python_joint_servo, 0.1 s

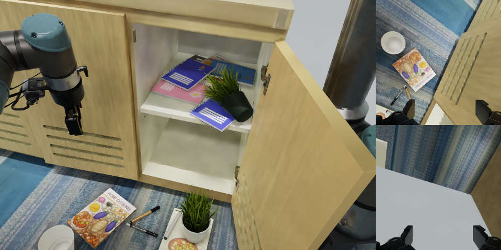R joints 15 -99 91 -91 -64 -71, 364 -852 870, 47 -2 -88, 2 100 -1, 88. L joints 14 -100 141 -133 -71 5, 292 206 525, 32 4 -95, 93 15 32, 88. Camera -326 -4 1006, 77 -13 -63, -11 -99 6
right.servo_j([0.269, -1.730, 1.584, -1.593, -1.112, -1.239])
right.gripper.move(0.088)
left.servo_j([0.244, -1.745, 2.457, -2.321, -1.247, 0.095])
left.gripper.move(0.088)

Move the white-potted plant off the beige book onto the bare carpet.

left.servo_j([0.043, -1.495, 2.445, -2.488, -1.208, 0.208])
